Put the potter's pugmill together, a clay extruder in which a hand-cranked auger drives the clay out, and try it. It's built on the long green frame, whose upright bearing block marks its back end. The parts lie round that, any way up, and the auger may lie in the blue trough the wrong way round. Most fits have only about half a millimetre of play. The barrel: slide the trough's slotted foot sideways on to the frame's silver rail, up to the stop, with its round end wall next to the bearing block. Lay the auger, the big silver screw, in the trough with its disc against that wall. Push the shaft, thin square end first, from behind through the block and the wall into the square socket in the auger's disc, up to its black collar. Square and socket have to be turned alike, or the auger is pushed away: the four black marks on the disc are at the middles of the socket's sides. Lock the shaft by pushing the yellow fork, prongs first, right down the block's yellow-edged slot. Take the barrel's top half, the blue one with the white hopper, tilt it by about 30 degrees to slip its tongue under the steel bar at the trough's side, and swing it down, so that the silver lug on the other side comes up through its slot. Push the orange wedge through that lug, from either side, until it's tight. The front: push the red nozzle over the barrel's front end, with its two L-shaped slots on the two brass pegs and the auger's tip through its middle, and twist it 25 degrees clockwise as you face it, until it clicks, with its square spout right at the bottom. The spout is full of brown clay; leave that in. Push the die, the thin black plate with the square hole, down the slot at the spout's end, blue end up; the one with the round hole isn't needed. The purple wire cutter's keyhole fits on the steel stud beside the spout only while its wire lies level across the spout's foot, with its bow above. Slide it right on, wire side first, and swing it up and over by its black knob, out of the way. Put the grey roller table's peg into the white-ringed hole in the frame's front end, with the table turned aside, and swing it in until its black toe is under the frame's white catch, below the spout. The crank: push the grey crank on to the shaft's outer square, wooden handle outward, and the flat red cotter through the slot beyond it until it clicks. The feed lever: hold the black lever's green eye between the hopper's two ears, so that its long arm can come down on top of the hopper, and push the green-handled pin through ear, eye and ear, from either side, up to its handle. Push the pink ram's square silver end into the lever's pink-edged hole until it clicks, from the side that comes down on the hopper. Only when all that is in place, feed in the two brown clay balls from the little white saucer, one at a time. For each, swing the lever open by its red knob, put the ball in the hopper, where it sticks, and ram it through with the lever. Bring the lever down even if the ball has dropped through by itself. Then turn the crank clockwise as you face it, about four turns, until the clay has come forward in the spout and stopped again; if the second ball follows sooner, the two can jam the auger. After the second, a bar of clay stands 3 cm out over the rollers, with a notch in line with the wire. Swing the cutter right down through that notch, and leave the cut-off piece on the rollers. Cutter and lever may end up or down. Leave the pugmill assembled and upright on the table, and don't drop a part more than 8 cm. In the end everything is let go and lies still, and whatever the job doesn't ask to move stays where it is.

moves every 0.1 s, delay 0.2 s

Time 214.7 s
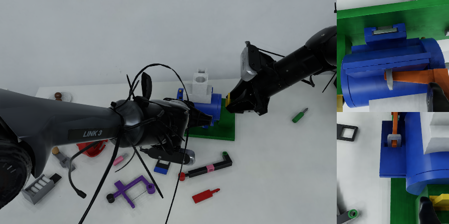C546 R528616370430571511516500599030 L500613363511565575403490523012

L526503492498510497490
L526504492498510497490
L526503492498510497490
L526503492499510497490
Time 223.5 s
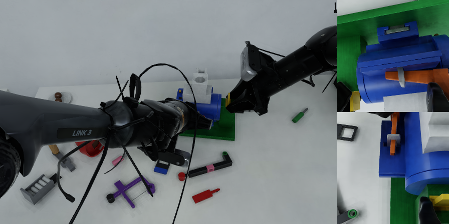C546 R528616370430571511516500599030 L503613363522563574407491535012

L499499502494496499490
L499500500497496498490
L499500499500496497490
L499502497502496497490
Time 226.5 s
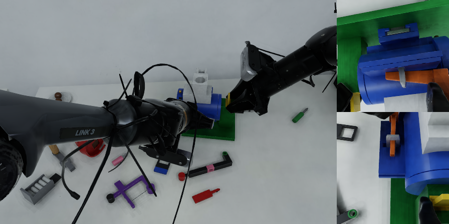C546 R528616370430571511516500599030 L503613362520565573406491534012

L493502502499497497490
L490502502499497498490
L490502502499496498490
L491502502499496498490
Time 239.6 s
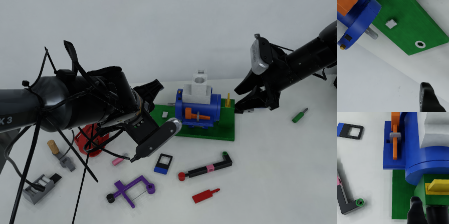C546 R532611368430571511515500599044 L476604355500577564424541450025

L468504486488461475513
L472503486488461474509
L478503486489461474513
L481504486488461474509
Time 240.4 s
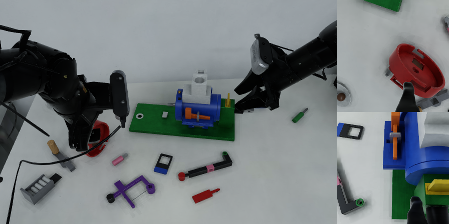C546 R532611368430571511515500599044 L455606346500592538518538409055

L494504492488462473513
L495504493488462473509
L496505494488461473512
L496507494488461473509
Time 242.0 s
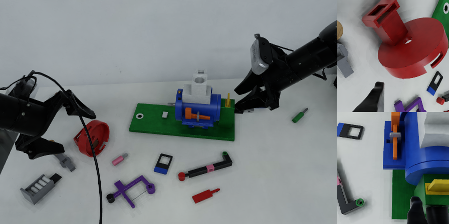C546 R532611368430571511515500599044 L447610345550579535570439538099

L495521509490478486500
L498521508492484490500
L499516504494490494500
L499513501496495498500
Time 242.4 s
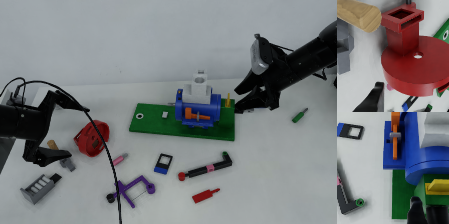C546 R532611368430571511515500599044 L445614349553574542543434562099

L499510498497497499500
L499509497
L499509497
L499509496
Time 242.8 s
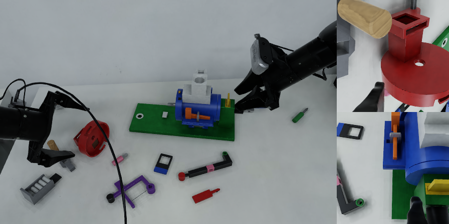C546 R532611368430571511515500599044 L445616351554573543537434565099

L499508497
L499505498
L500502499
hold
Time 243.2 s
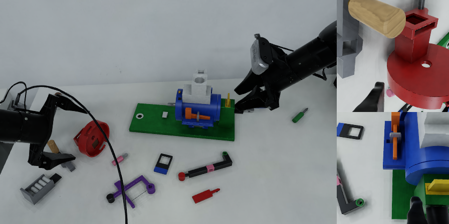C546 R532611368430571511515500599044 L445618350553573542536435567099

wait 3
L504506503
L508511507
L507510506
L508510506500499501500
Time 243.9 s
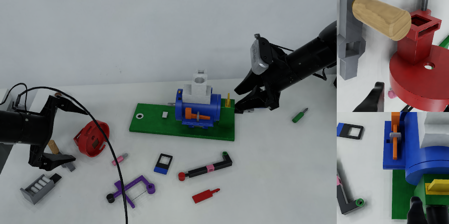C546 R532611368430571511515500599044 L445619350553573543535435568099

L508508506
L508509506
L507508504500499500500
L506507504
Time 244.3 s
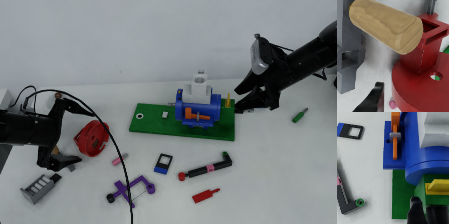C546 R532611368430571511515500599044 L447623352552574543535436568099

L506506504
L507507504
L507507504
L506504504
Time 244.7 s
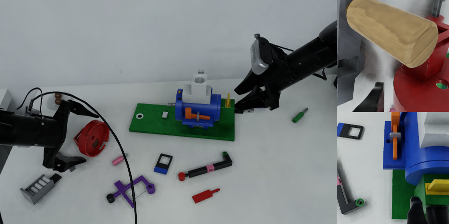C546 R532611368430571511515500599044 L448625353551574544534436569099

L504501503
L503499503
L502498502
L502498502
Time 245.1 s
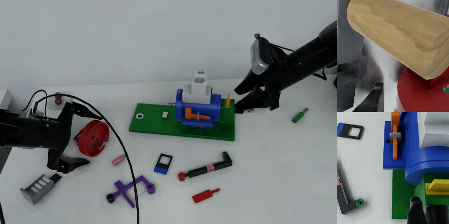C546 R532611368430571511515500599044 L449627354551574543534436569099

L502498502
L502498502
L501498502
L500498502
L500499502
hold
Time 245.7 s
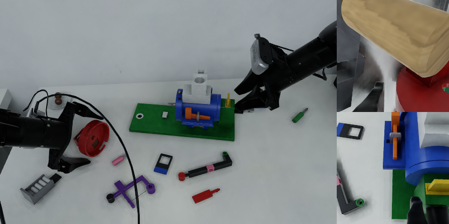C546 R532611368430571511515500599044 L450627354551574543534436569099

hold
L500500500500500500460
L500500500500500500460
L500500500500500500460
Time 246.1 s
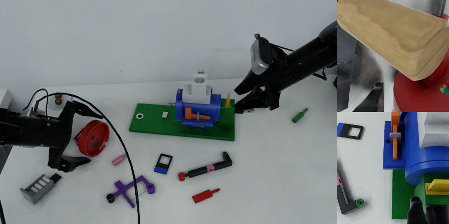C546 R532611368430571511515500599044 L450626354551574544534436569092

L500500500500500500460
L500500500500500500460
hold
hold
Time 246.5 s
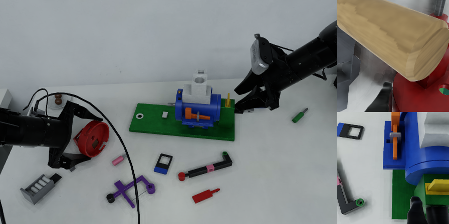C546 R532611368430571511515500599044 L450626354551574544534436568086

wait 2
R502491499502500500500 L500495500
R505482498503500500500 L500491500
R495471500502501503506 L500483500
R485465503500503505506 L501476500
R473478504500501511509 L512470510499501499490
R464490506501499516506 L525467519496501497490
R467500505502497514500 L543470525492503496490
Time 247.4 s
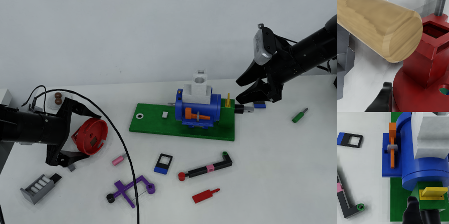C546 R531605369429569513518499598051 L450623355550575543534437570086

R476508503501497510500 L554474527488504495490
R487507502501498505500 L555482524485503497490
R493503502501499503500 L551487521483501500490
R496501502 L539492518482496504490
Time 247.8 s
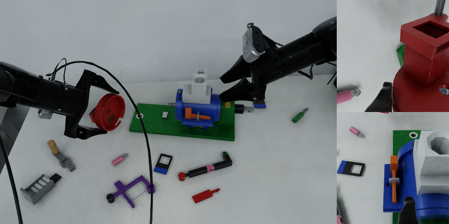C546 R523604370420559512516501599055 L463614365554576537534440573086

R496501502 L530495517482492507490
R497501501 L521501514482487510490
R497501502 L515505512483483513490
R497500501 L515511509485481514490
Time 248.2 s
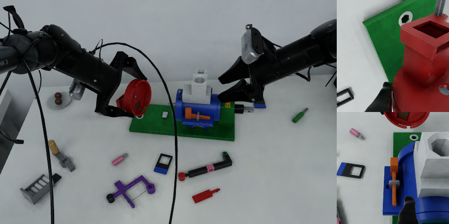C546 R522605370420558512516501599055 L477612372551583524533456584086

R498500501 L517514507488479515490
R499499501 L518514503492484511490
L517512501495488508490
L514508500498494504490
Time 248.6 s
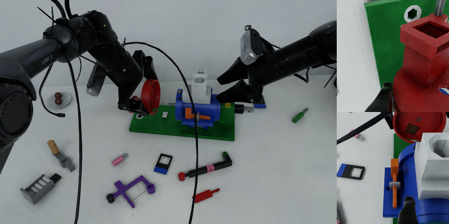C546 R521605370419558512515501599055 L484616375534593517521475594086

L512504500500496502490
L510501500
L508499501
L504497503
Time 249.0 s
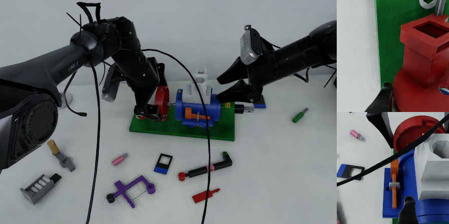C546 R521605370419557512515501599055 L490620374528595515516480597086

L501496505
L499495505
L498495505
L498495505
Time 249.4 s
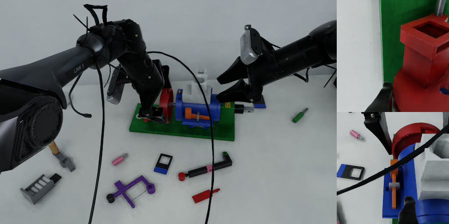C546 R521605370419557512515501599055 L492621374528595515516481597086

L498495505
L499495504
L499495503
L500496502
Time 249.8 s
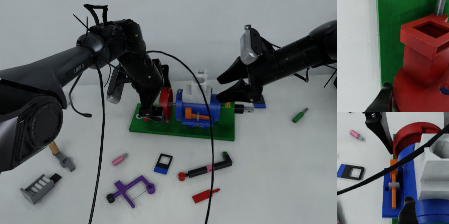C546 R521605370419557512516501599055 L491621374527595516515480597086

L500497501
L500497500
hold
hold
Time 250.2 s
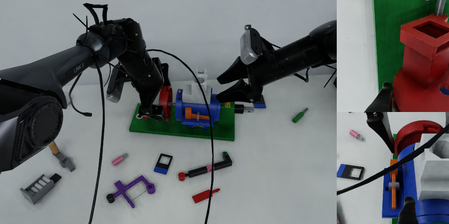C546 R521605370419557512516501599055 L491621375527595517515479597086

hold
hold
hold
hold
hold
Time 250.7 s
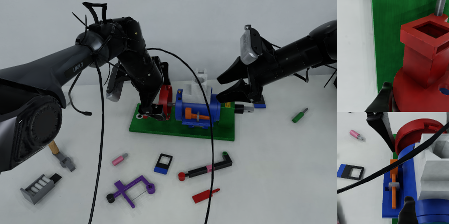C546 R521605370419557512516501599055 L491620375527595517515478596086

R494503501 L501504500
R489506501 L502505500
R489506501 L502505500500501500490
R489506501 L502505499
R490505501 L501505499
R491505502 L500506498
R491505501 L500506498
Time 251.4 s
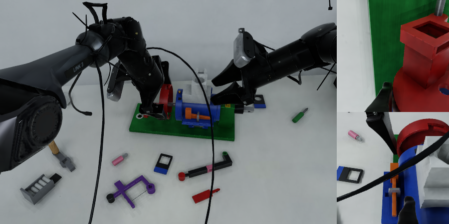C546 R518607371419558512515501599055 L492620376528594518515477596086

R492504501501500500490 L500506498
R492504501501500500490 L500504498
R492504501501500500494 L500504498
R495503500500500500460 L500504499
